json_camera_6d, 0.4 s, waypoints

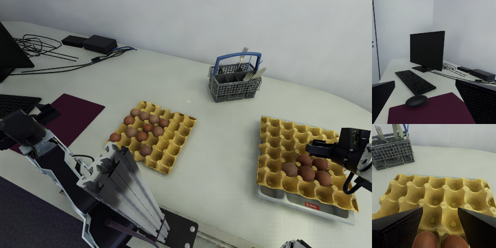R 431 65 550, 14 -18 97, 98 15 -11, 50. L -514 -29 534, -76 -50 41, 65 -61 45, 88. Camera 627, 0 -62 -79
{"right": {"position": [0.431, 0.065, 0.550], "rotation": [0.123, -0.973, -0.193, 0.983, 0.146, -0.112], "gripper": 0.050}, "left": {"position": [-0.514, -0.029, 0.534], "rotation": [-0.028, -0.612, -0.790, 0.649, -0.612, 0.451], "gripper": 0.088}}

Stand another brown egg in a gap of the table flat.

{"right": {"position": [0.442, 0.110, 0.529], "rotation": [0.198, -0.955, -0.221, 0.951, 0.241, -0.191], "gripper": 0.050}, "left": {"position": [-0.514, -0.029, 0.534], "rotation": [-0.034, -0.617, -0.786, 0.652, -0.610, 0.451], "gripper": 0.088}}
